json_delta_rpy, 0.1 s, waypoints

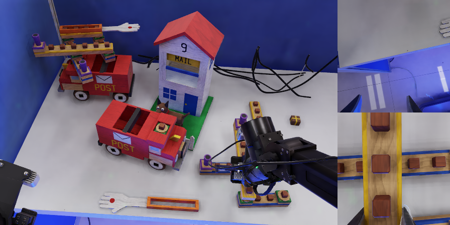R 389 -227 66, 43 -2 -90, -7 -100 -1, 31. L 254 262 151, 58 -1 -82, -26 -95 -17, 44. Camera 8 -6 701, 68 -4 -73, -2 -100 3

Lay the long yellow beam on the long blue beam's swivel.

{"right": {"position": {"x": 1.7, "y": -0.1, "z": -1.7}, "rotation": {"roll": -0.3, "pitch": 0.0, "yaw": -0.7}, "grip": 0.00}, "left": {"position": {"x": -0.3, "y": 0.3, "z": 0.5}, "rotation": {"roll": 0.1, "pitch": 0.1, "yaw": -0.5}}}
